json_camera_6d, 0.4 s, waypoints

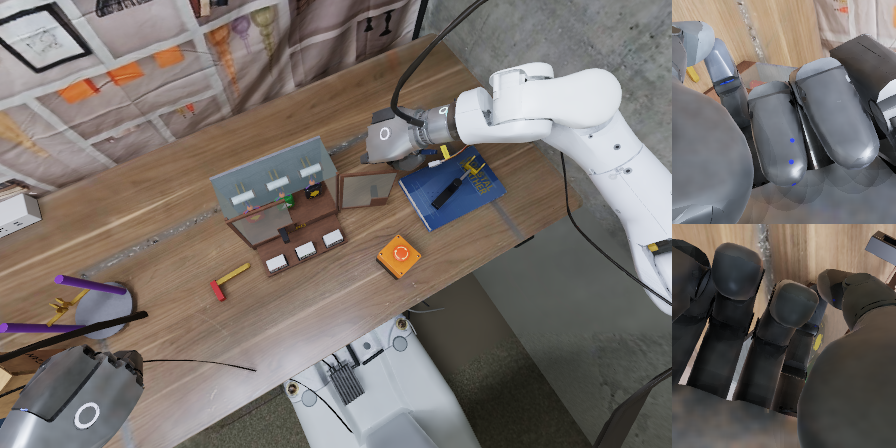R 101 -127 642, 14 2 99, 92 37 -13, 0, tips -38 -155 231, -40 -161 231, -11 -127 172, 11 -127 167, 23 -134 139. L -300 188 401, -67 -9 74, 45 -84 30, 0, tips -61 160 214, -64 167 216, -32 148 128, -13 151 125, 2 166 111. Camera 776, 0 -33 -94
{"right": {"position": [0.101, -0.127, 0.642], "rotation": [0.372, -0.927, -0.037, 0.918, 0.374, -0.132], "gripper": 0.000, "thumb": [-0.038, -0.155, 0.231], "index": [-0.040, -0.161, 0.231], "middle": [-0.011, -0.127, 0.172], "ring": [0.011, -0.127, 0.167], "little": [0.023, -0.134, 0.139]}, "left": {"position": [-0.300, 0.188, 0.401], "rotation": [-0.592, -0.535, -0.603, 0.450, -0.840, 0.303], "gripper": 0.000, "thumb": [-0.061, 0.160, 0.214], "index": [-0.064, 0.167, 0.216], "middle": [-0.032, 0.148, 0.128], "ring": [-0.013, 0.151, 0.125], "little": [0.002, 0.166, 0.111]}}

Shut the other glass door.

{"right": {"position": [0.104, -0.081, 0.628], "rotation": [0.339, -0.940, -0.030, 0.933, 0.340, -0.115], "gripper": 0.000, "thumb": [-0.038, -0.155, 0.231], "index": [-0.040, -0.162, 0.231], "middle": [-0.011, -0.127, 0.172], "ring": [0.011, -0.127, 0.167], "little": [0.023, -0.134, 0.139]}, "left": {"position": [-0.300, 0.188, 0.401], "rotation": [-0.591, -0.535, -0.604, 0.450, -0.840, 0.303], "gripper": 0.000, "thumb": [-0.061, 0.160, 0.214], "index": [-0.064, 0.166, 0.216], "middle": [-0.032, 0.148, 0.128], "ring": [-0.013, 0.151, 0.125], "little": [0.002, 0.166, 0.111]}}
